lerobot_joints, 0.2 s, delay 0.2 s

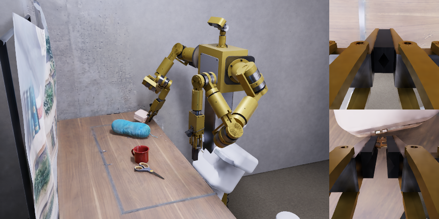R joints -58 74 38 -113 7 139 118, 325 -365 40, 27 -45 -85, -86 -52 0, 11. L joints 33 48 -63 -114 -77 136 -69, 353 499 185, 1 3 -100, 2 -100 -3, 0. Camera 936 1677 907, -32 -88 -34, -94 34 0
{"right_j1.pos": -57.9, "right_j2.pos": 74.2, "right_j3.pos": 38.3, "right_j4.pos": -113.5, "right_j5.pos": 6.8, "right_j6.pos": 138.7, "right_j7.pos": 118.0, "right_grip.pos": 12, "left_j1.pos": 33.3, "left_j2.pos": 48.3, "left_j3.pos": -62.7, "left_j4.pos": -114.4, "left_j5.pos": -76.6, "left_j6.pos": 136.1, "left_j7.pos": -69.1, "left_grip.pos": 0}

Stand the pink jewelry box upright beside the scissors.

{"right_j1.pos": -45.9, "right_j2.pos": 78.2, "right_j3.pos": 37.9, "right_j4.pos": -114.8, "right_j5.pos": 15.3, "right_j6.pos": 139.3, "right_j7.pos": 104.7, "right_grip.pos": 0, "left_j1.pos": 33.3, "left_j2.pos": 48.3, "left_j3.pos": -62.7, "left_j4.pos": -114.4, "left_j5.pos": -76.6, "left_j6.pos": 136.1, "left_j7.pos": -69.1, "left_grip.pos": 0}
